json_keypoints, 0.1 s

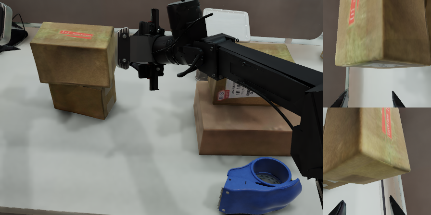R 511 96 198, 53 74 -41, 60 1 80, 45. L 520 358 212, 55 -60 -57, -72 1 -70, 45. Camera -117 10 623, 73 1 -69, 5 -100 3
{"right": {"points": [447.4, 6.8, 246.8, 491.5, 95.6, 171.7, 530.6, 96.4, 224.0]}, "left": {"points": [453.2, 430.6, 280.6, 496.3, 358.3, 189.0, 543.0, 357.9, 234.7]}}

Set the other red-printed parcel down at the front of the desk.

{"right": {"points": [449.8, 4.4, 246.3, 497.1, 91.9, 171.6, 535.5, 91.7, 224.2]}, "left": {"points": [453.1, 432.1, 279.7, 495.4, 361.3, 186.6, 542.8, 360.8, 231.4]}}
